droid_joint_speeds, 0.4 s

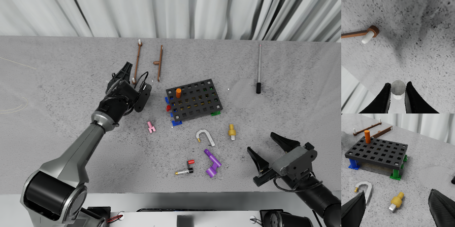R joints -13 31 -29 55 47 -71, 207 -195 162, 81 46 -38, 53 -84 10, 68. L joints -24 98 -77 35 55 70, 418 235 81, 51 24 -82, -82 43 -39, 15. Camera 61 52 740, 37 0 -93, 2 -100 0

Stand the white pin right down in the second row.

[0.00, 0.00, 0.00, 0.00, 0.00, 0.00, 0.32, 0.22, 0.07, -0.29, -0.27, 0.09, -0.26, 1.00]
